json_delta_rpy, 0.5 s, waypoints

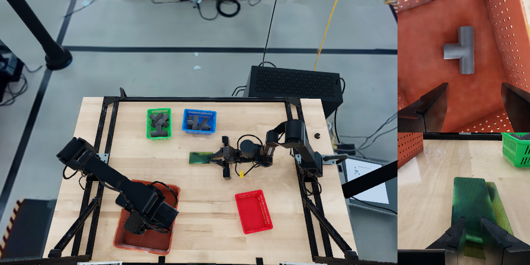R 52 -37 26, 1 96 -28, 100 -1 1, 13. L -189 214 135, -8 25 -97, 44 88 19, 45. Camera -297 13 1031, 43 0 -90, 1 -100 0

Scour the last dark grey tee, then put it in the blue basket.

{"right": {"position": {"x": -0.2, "y": -1.9, "z": -4.5}, "rotation": {"roll": -2.2, "pitch": 0.3, "yaw": -0.3}, "grip": 0.15}, "left": {"position": {"x": 6.3, "y": 14.5, "z": -106.1}, "rotation": {"roll": -5.8, "pitch": 0.5, "yaw": 1.0}, "grip": 0.58}}
